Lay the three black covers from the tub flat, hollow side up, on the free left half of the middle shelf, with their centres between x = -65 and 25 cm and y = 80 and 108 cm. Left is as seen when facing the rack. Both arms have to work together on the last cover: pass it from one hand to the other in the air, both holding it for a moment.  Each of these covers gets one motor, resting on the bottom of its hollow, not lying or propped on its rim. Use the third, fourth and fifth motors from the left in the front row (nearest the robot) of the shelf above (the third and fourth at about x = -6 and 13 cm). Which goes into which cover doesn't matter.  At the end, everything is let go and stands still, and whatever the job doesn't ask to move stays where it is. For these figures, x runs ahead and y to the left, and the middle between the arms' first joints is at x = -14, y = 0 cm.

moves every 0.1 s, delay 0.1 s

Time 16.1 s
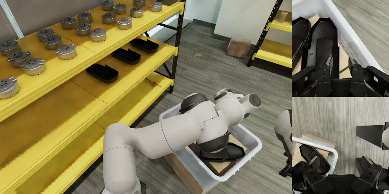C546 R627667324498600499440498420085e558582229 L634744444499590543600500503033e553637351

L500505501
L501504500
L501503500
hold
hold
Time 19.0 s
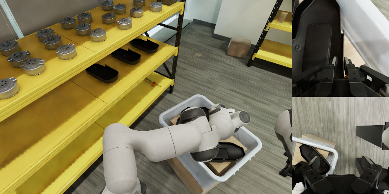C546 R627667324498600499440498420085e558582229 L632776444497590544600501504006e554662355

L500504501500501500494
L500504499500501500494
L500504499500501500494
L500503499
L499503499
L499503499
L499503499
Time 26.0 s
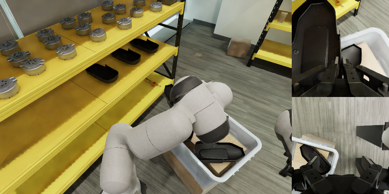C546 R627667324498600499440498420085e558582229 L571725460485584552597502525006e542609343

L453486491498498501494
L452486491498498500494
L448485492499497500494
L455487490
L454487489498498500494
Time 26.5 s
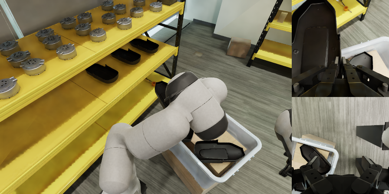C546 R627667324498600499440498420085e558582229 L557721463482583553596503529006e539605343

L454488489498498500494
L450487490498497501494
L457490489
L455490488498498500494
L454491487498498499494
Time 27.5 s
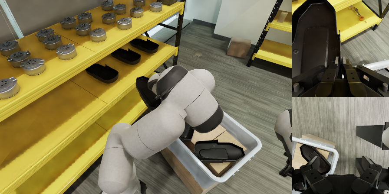C546 R627667324498600499440498420085e558582229 L527712467475581553592504538006e532598343

L459496483497498499494
L458497482497498498494
L457497481497498498494
L452497481497497498494
L459499481497498498494
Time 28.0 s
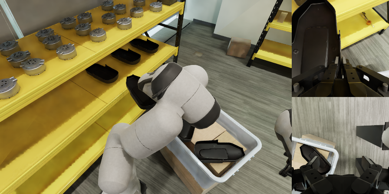C546 R627667324498600499440498420085e558582229 L510708467471580553590504544006e529595344

L459500480497497497494
L458501479496497497494
L453501479496497497494
L460502480496498497494
L459503479496498497494
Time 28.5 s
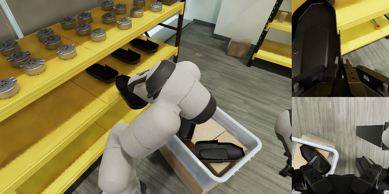C546 R627667324498600499440498420085e558582229 L496706465467579552587504549006e526593345

L458505478496497496494
L454505477497497496494
L461506479497498496494
L460507477496497496494
L460508476496497496494
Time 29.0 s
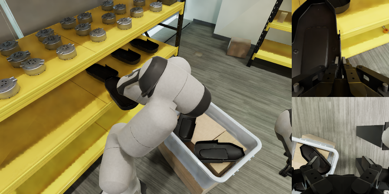C546 R627667324498600499440498420085e558582229 L480704463465579550584504553006e521590347

L456507475496497496494
L464508477497498496494
L462509476496497496494
L462510474496497495494
L458510473496497495494
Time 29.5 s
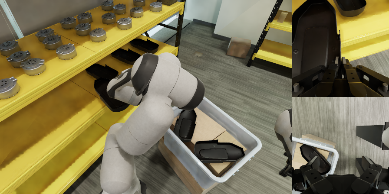C546 R627667324498600499440498420085e558582229 L465704460462580547581504559006e516588350

L466510475497498495494
L465511473497498495494
L465512472497497495494
L461513471497497495494
L468512473497498495494
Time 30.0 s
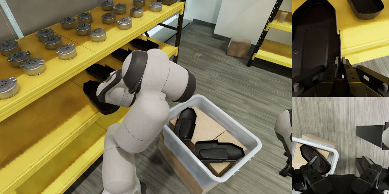C546 R627667324498600499440498420085e558582229 L450704455460580544577504563006e510586353

L467512473497497495494
L466512472497497494494
L463513471497497494494
L470512474497498494494
L469512474497498494494
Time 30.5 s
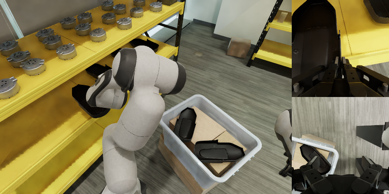C546 R627667324498600499440498420085e558582229 L434704449457581540573505568006e503584357

L469512474498498494494
L466512473498497494494
L473512476498498495494
L473513476498498494494
L473512478499498494494
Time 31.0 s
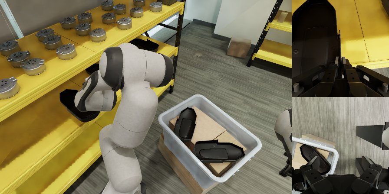C546 R627667324498600499440498420085e558582229 L419705443456582536569505573006e495582360

L468511478499497494494
L474509482499498495494
L473508482500498495494
L472508482500498495494
L469509480500498495494
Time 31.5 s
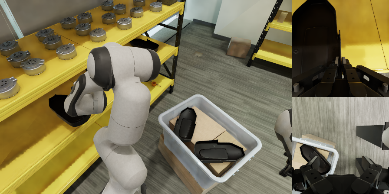C546 R627667324498600499440498420085e558582229 L405707437455584532564505577006e485582362

L476507483500499495494
L476508481500500496494
L476509480501501496494
L484509483501502496494
L482516483501502496494
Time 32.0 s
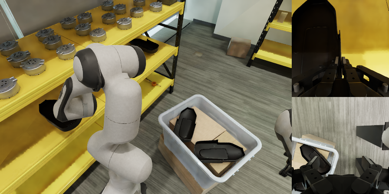C546 R627667324498600499440498420085e558582229 L392710430455584529561505579006e475582364

L482521485501502497494
L487519489501502497494
L490524494
L494527499
L498531503
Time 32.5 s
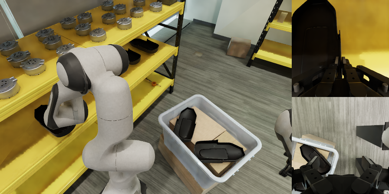C546 R627667324498600499440498420085e558582229 L384716426458585531563503578006e463584366

L499532504
L499530504
L499522502
L499517501
L500513499
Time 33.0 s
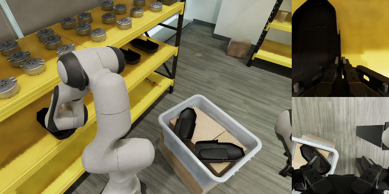C546 R627667324498600499440498420085e558582229 L383725428458586530563503578006e459590374

L501512498
L502513498
L502513498
L502514498
L502511498
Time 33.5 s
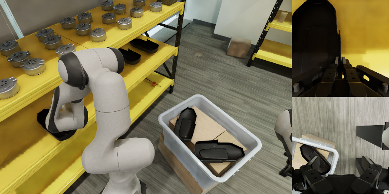C546 R627667324498600499440498420085e558582229 L383728428458586530563503578006e458592377

L502509498
L503508497
L503507497
L503507497
L503507497
L503506497
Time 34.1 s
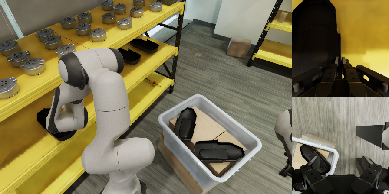C546 R627667324498600499440498420085e558582229 L383729428458585531563503578006e457593378

L503505497
L503504498
L502502498
L502501498
L502501498
L502501498
L502501498
L502501498
L502501498
L501501499
L501501499
L501501499
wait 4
L501500499500500500528
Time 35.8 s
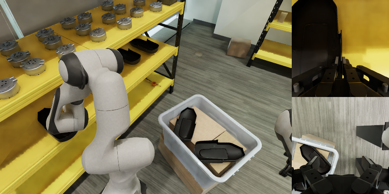C546 R627667324498600499440498420085e558582229 L384730428458586530563503578006e457594379

L501500499500500500528
L500500499500500500527
L498497501500500501515
L496495503
L496494504
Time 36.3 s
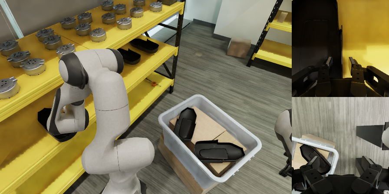C546 R627667324498600499440498420085e558582229 L385732426459586530562503578034e457594379

L496494504
L496495504
L496495503
L497496502
L499498501
hold
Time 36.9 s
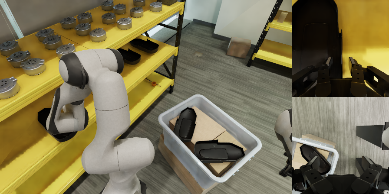C546 R627667324498600499440498420085e558582229 L383730427458586530563503578034e458594379

L508484494
L514468488
L530458489499502499500
L547453490499504496500
L560465498499506494500
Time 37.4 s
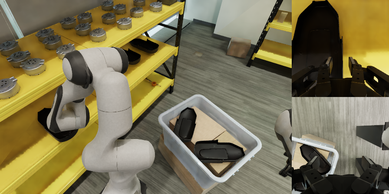C546 R627667324498600499440498420085e558582229 L384723427455584531563506578034e462590376

L565480504499507492500
L564493509498508491500
L548499505498506493500
L542500507497506495500
L541500509497506495500
